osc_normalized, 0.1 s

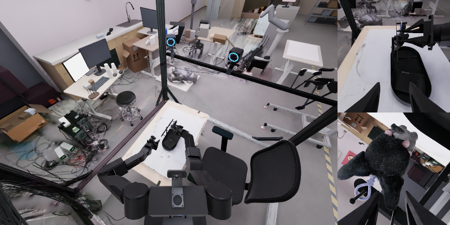R 682 2 154, 71 65 -27, -66 47 -58, 35. L 506 155 210, 82 -46 -34, -49 -87 0, 40. Camera -102 25 1276, 66 2 -75, 0 -100 -2

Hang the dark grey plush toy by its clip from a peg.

[0.001, 0.000, 0.002, 0.000, 0.000, 0.000, 0.27, 0.000, 0.000, 0.000, 0.000, 0.000, 0.000, 0.21]
